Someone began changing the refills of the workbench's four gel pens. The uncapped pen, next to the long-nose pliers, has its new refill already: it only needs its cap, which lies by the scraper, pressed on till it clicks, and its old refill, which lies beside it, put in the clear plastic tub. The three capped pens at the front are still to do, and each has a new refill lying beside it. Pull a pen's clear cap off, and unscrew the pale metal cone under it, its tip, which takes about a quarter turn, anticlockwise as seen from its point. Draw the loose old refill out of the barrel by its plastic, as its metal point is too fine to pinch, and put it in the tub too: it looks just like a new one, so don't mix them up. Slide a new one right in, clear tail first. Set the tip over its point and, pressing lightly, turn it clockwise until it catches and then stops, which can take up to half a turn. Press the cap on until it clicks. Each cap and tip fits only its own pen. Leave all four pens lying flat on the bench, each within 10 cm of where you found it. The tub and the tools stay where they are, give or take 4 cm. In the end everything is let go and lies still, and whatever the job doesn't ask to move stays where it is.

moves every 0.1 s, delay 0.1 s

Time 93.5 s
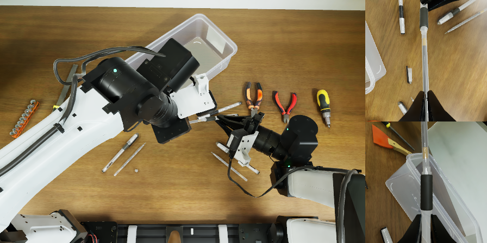C569 R522652310416515552524425562010 L500637300530594513537501407003

R500498500503499497491
R500494501506499496491 L501498501
R499494502505499497491 L502498501
R499494502504498498491 L502498501
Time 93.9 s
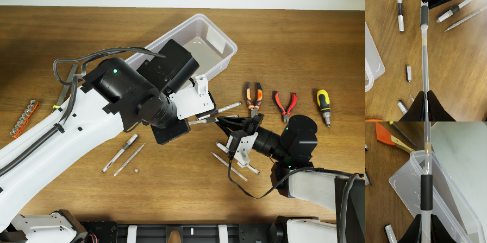C569 R522653309416518552522424561010 L499637300529595513537501407003

R499494502503498499491 L502498502
R498493502503498499491 L502498502
R498492502503498500491 L502498501
R499493502 L501498501
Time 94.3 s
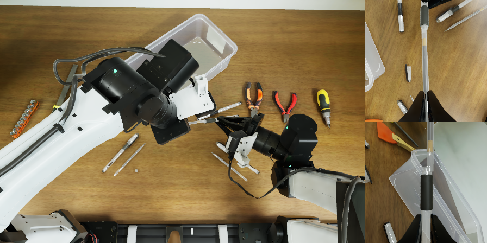C569 R522653309416518552521423561010 L499637300529595513537501407003

R499496500 L501498501
R499498500 L502499501
L501499501
hold
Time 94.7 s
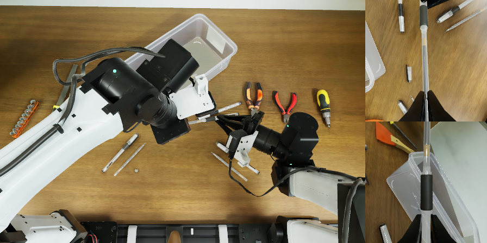C569 R522652310416517551520422560010 L499637300529595513537501407003

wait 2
R500500500500500501491 L503501501
R499501500499499503491 L505502502
L506503503
R500505498496500502491 L506506503
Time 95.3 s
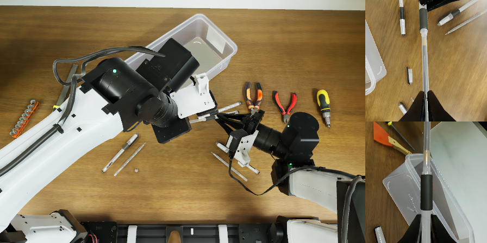C569 R522650310415515550520421558010 L500637300531594514537502407003

R501505499496500501491 L508507504
R501505499497501501491 L510508505
R501504499497501501491 L511509505
R501504499 L511509505
